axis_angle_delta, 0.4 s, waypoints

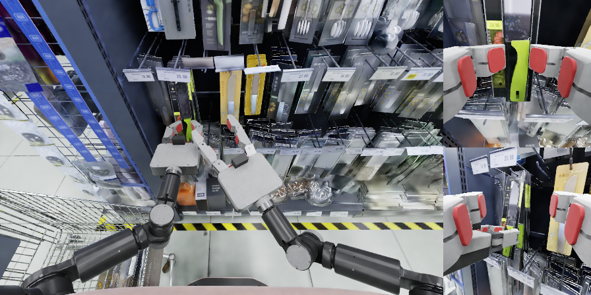R 550 42 989, 85 50 18, 51 -86 1, 106. L 682 154 877, 98 0 -21, 0 -100 0, 22. Base. Camera 80 2 1458, 64 2 -77, 1 -100 -2

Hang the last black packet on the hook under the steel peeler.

right position: 0.0 0.0 0.0; rotation: -0.71 -0.33 -0.62 0.1
left position: 0.9 0.1 0.0; rotation: 0.97 -0.21 0.12 0.3; gripper: 2.1
base: 0.0 0.0 0.0
